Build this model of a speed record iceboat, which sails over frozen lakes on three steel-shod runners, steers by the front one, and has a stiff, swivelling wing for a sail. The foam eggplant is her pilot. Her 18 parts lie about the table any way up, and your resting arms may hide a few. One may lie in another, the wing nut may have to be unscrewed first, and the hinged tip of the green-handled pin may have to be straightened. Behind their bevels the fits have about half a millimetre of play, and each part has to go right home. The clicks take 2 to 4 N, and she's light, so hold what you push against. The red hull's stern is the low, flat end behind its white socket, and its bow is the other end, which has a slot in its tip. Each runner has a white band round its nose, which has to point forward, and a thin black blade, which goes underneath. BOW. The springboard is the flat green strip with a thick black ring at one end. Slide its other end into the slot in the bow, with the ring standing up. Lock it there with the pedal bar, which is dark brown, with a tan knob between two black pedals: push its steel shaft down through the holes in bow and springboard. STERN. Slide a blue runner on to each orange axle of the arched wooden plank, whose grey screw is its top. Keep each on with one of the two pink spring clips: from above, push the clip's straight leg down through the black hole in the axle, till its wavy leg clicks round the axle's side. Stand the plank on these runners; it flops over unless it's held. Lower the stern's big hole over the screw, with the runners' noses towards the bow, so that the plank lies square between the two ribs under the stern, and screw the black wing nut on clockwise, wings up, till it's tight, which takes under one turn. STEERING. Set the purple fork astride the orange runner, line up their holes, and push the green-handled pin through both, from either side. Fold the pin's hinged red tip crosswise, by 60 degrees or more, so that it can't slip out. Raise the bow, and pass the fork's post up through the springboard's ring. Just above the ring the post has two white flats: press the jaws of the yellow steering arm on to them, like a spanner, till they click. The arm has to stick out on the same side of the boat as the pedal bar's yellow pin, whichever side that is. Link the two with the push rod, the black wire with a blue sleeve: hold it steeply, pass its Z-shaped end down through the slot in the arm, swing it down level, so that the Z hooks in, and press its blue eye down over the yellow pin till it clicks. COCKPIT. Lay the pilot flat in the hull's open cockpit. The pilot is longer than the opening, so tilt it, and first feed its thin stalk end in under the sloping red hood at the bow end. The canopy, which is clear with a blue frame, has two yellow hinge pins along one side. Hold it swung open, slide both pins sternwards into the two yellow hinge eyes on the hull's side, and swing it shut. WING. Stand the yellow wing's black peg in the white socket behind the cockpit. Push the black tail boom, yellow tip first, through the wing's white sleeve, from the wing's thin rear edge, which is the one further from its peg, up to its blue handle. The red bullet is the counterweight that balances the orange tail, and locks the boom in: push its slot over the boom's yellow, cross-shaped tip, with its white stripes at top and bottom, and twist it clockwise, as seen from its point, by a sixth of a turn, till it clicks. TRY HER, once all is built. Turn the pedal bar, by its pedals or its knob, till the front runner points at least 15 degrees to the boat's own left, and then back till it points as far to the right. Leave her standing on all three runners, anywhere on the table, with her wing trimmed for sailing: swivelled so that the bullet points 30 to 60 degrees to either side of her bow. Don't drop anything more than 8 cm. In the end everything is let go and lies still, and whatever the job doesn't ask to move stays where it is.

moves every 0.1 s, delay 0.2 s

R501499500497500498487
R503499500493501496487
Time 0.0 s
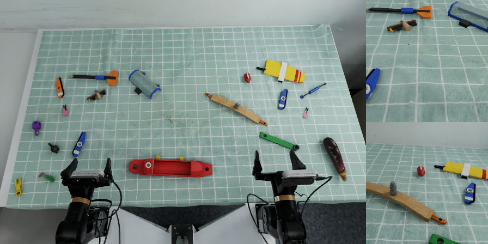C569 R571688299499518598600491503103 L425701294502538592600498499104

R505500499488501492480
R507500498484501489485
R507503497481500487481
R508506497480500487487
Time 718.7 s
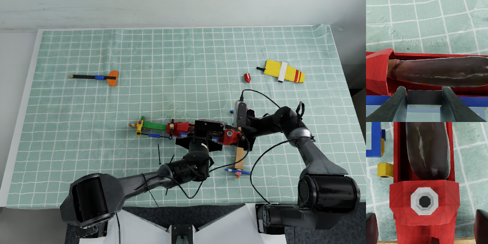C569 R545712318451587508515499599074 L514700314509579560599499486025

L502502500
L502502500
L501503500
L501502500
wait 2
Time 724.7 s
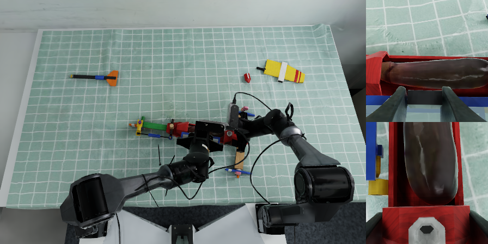C569 R540718319451587508515500599058 L515700315512578561599498485025

L510499499
L511500498
L511499498
L512499498
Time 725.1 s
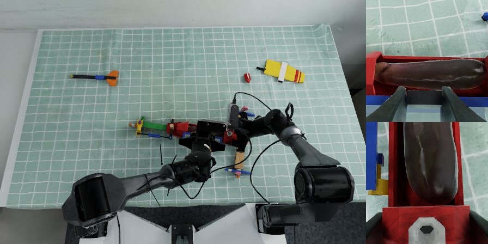C569 R540718319451587508515500599058 L517700314512578561599497485025

L512499498
L511500498
L508500499
L506500499
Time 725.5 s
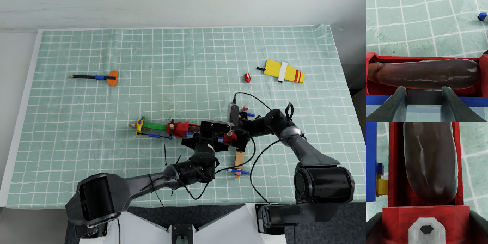C569 R540718319451587508515500599058 L519699314511578561599498484025

L505500499
L504500499
L504500499
L504500499
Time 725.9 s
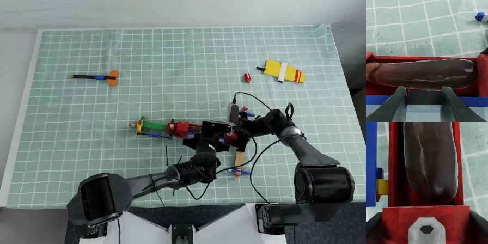C569 R540718319451587508515500599058 L520699314511578561599498485025

L504500499
L503500499
L503500499
L503500499
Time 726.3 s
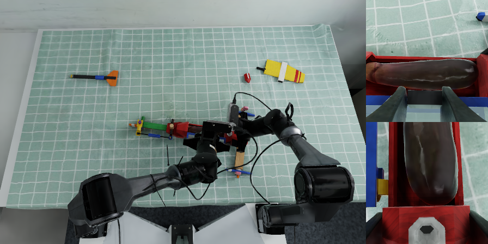C569 R540718319451587508515500599058 L520699314511578561599498485025

L503500500
L503500500
L502500499
L502500499
L502500499
L502500500
L502500499
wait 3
R500500500500500500517
R500500500500500500517
R500499501500500500511
R500499500 L498500501
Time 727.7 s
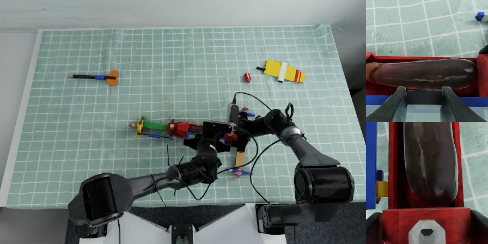C569 R540718319451587508515499599073 L521699314512578561599497484025

L498500501
L498500501
L498500501
L498500501
L498500501
L498500501
L498500501
L498500501
L498500501
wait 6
R503498500 L499500501500499500509
R507496499
R517490497
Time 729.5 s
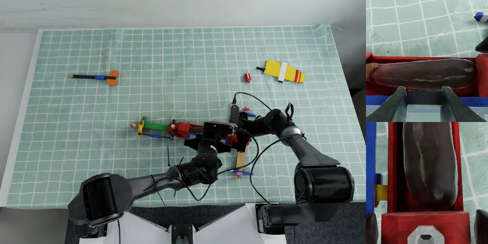C569 R540718319451587508515500599074 L521699314512578561599497484025

R528485496
R536480496 L501501504499500500500
R540479494502499498500 L503501507497500500500
R535482494502499498500 L505503513494501500500
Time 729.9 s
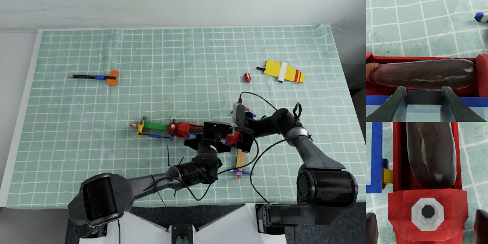C569 R545715318450586506516502599074 L521699314512578561599497484025

R529485494501498498500 L506505519492501501500
R518491497 L506509522491501502500
R510495499 L505512523490501502500
R505498500 L503516521490502503500
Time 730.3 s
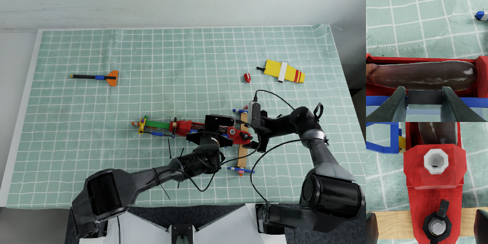C569 R555709316450586506515502599074 L523700318513582556599495485026

R504499500 L502520519489502504500
R504499501 L501524516489502504500
R504499501 L501527514489502505500
R503500501 L500528509489502505500
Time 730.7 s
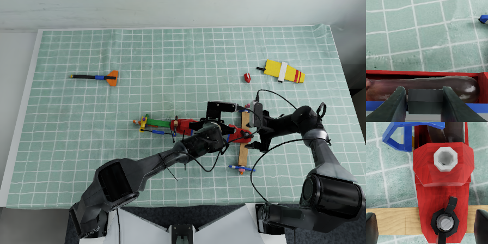C569 R556708316450586506514502599074 L525703327513588546599494485026

R502500501 L499527505490502505500
L498524502491502504500
L498518498493501503500
L498518496493500503500
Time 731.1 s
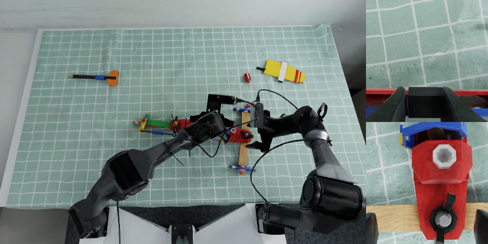C569 R557708316451587506514501599074 L526709332511591539599495484026

L498519496493500503500
L498520495493500504500
L498521495493500503500
L498521494493500503500
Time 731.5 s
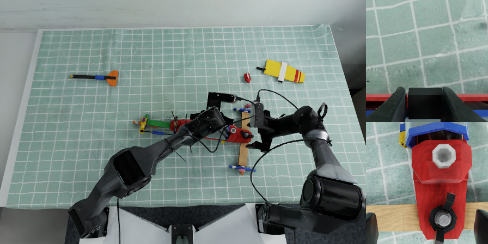C569 R557708316451587506514501599074 L526711333511593536599494484025

L498522493493500503500
L497519493494500503500
L497517492495500503500
L497515491495500503500
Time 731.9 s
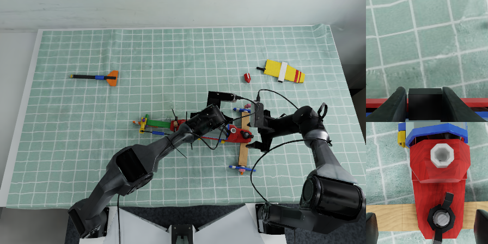C569 R557708316451587507514500599074 L526713334511594533599494485025

L497512492496500503500
L497511492496501503500
L497511492496501503500
L498509492497501503500
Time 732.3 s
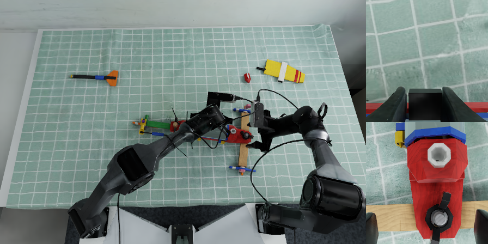C569 R557708316451587507514500599074 L526714334510594532599494485025

L498507494498500502500
L498505496
L499504496
L499503497
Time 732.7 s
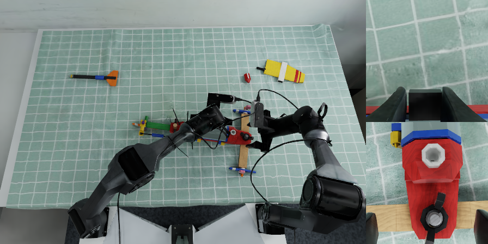C569 R557708316451587507514500599074 L526716333510595530599495485025

L499503497
L499502498
hold
hold
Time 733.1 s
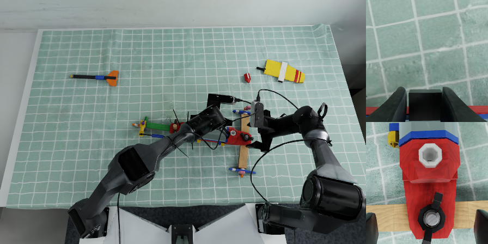C569 R557708316451587507514500599074 L526716332509595530599495485025

hold
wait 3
L500500500500500500520
L500500500500500500520
L500499501500500500510
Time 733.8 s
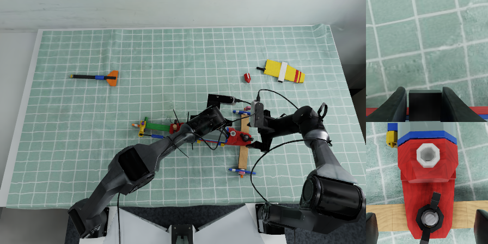C569 R557708316451587507514500599074 L526717332509595529599495485035

L500498503
L500498503
L500498502
L500498502
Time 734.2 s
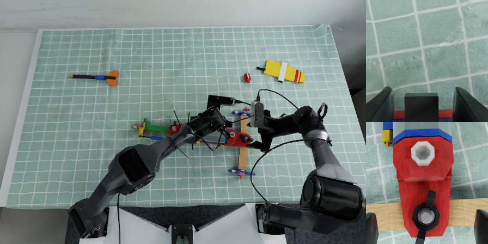C569 R557708316451587507514500599074 L526717331509595529599496485044

L500498502
L500498502
L500498502
L500498502
L500498502
L500498502
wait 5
R506493506502504498495 L501494500
R511486511503508497495 L501490500
R518477519504515495495 L495484508500498499496
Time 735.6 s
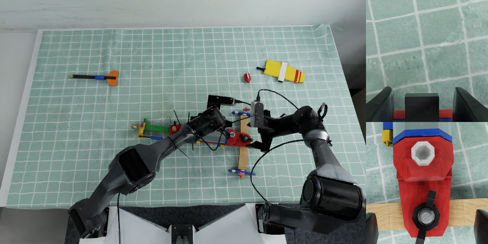C569 R557708316451587507514500599073 L526717331508595529599496485044

R523470526506519494495 L489480516500495497500
R519475522505515495495 L489483516500495497500
R516479519505514496495 L482486522500492496495
R515482518505514497495 L478487527501489494495
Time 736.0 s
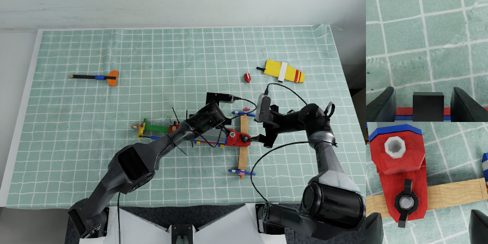C569 R562702321457589517528495596065 L524714333507596527599496488041

R516481520505516497495 L475487531501487493500
R517481522506517498495 L471488533501486492495
R516481522506517498495 L470490533501485492495
R516482521506517498495 L471491531501485492500
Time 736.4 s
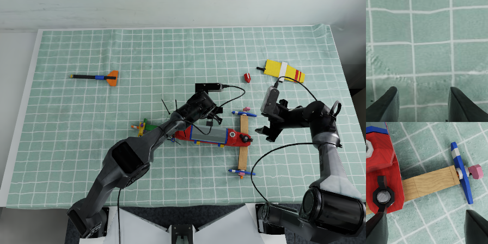C569 R567696326464589527544490590056 L515712342508596526600491502034

R515484522507517499495 L470491530501485491495
R515485522507517499495 L469492529501485491495
R514485522508516500495 L469492528502486492500
R514486523508516500495 L468492527502486492500
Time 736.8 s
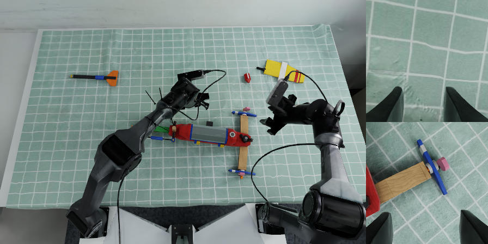C569 R571693332471588537559486580049 L504712352510596526597485519028

R514487523508517501495 L467493526502485492500
R514488523508516501495 L468493525502485492500
R513489524508516502495 L467493525503485493500
R513491524508516502495 L465493524503485493500
